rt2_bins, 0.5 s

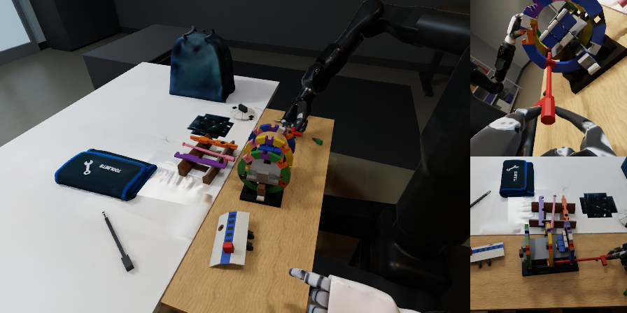R 404 -147 72, -29 94 -18, 67 6 -74, 14, tips 9 95 175, 10 130 186, -6 89 119, -24 94 123, -44 99 121. L 299 366 146, 79 -36 -49, 61 39 69, 24, tips -13 102 175, -12 150 179, 3 103 116, 23 104 115, 41 111 118. Camera 312 608 570, 28 -72 -63, -93 -36 0

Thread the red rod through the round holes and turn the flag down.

0 126 140 128 128 128 128 255 128 128 128 128 128 128 128 128 128 128 128 128 128 128 128 128 128 128 128 128 128 174 128 128 128 128 128 128 128 128 128 128 128 128 128 128 128
